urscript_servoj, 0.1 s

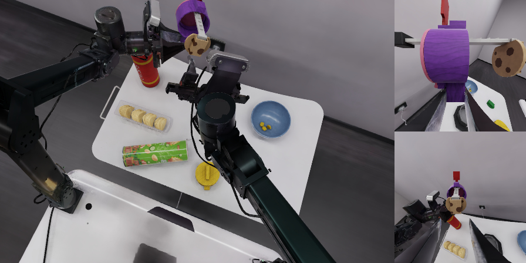R joints 52 87 75 -2 23 28, 368 24 397, 86 45 -24, 34 -85 -40, 52. L joints -5 103 69 28 56 -5, 473 113 307, 45 -89 -9, -85 -46 25, 31. Camera 75 -68 912, 28 10 -95, 34 -94 0
servoj([0.9124, 1.5140, 1.3132, -0.0270, 0.3948, 0.4845]) # right
rq_move(104) # right
servoj([-0.0890, 1.8055, 1.2009, 0.4809, 0.9835, -0.0940]) # left
rq_move(165) # left

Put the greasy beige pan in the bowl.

servoj([0.9024, 1.5521, 1.3439, -0.0198, 0.3839, 0.4798]) # right
rq_move(103) # right
rq_move(255) # left
